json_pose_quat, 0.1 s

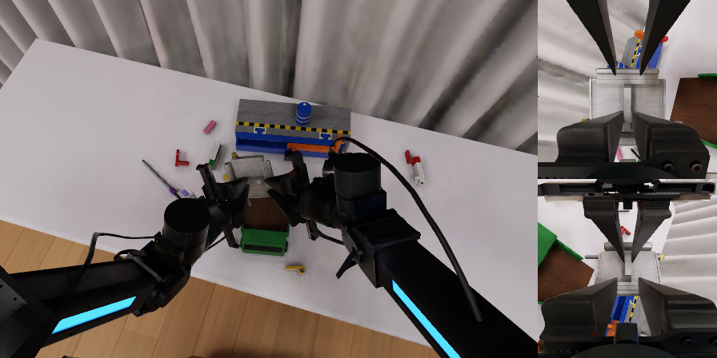R 375 46 181, 32 78 -54, 51 34 79, 21. L 385 97 155, 86 -31 -42, -51 -34 -79, 8. Camera 149 6 763, 38 7 -92, 20 -98 0
{"right": {"position": [0.375, 0.046, 0.181], "rotation": [0.011, 0.318, 0.817, 0.481], "gripper": 0.021}, "left": {"position": [0.385, 0.097, 0.155], "rotation": [0.189, -0.642, 0.543, -0.507], "gripper": 0.008}}

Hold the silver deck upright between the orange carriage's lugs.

{"left": {"position": [0.385, 0.098, 0.155], "rotation": [0.192, -0.642, 0.542, -0.507], "gripper": 0.000}}
